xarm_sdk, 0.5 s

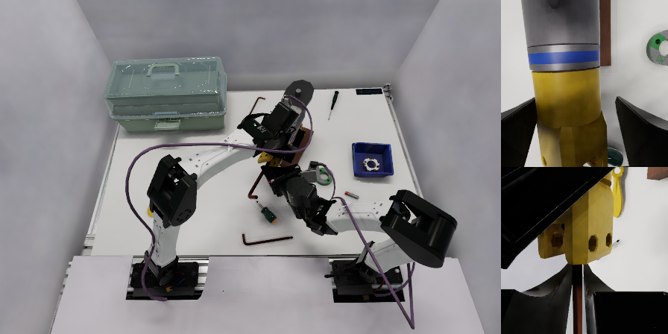R 285 -10 151, 92 34 -21, -13 -25 -96, 10. L 360 -52 150, 55 -31 -77, -51 -86 -1, 81. Camera -167 25 946, 50 2 -87, -1 -100 -2
right.set_servo_cartesian([285.4, -9.7, 151.5, -102.2, -10.5, -67.6])
right.set_gripper_position(104)
left.set_servo_cartesian([359.5, -51.6, 149.5, -179.3, -39.2, -30.9])
left.set_gripper_position(850)

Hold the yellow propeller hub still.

right.set_servo_cartesian([285.3, -9.7, 151.4, -102.2, -10.5, -67.6])
right.set_gripper_position(0)
left.set_servo_cartesian([369.1, -51.5, 152.8, -167.2, -39.8, -36.6])
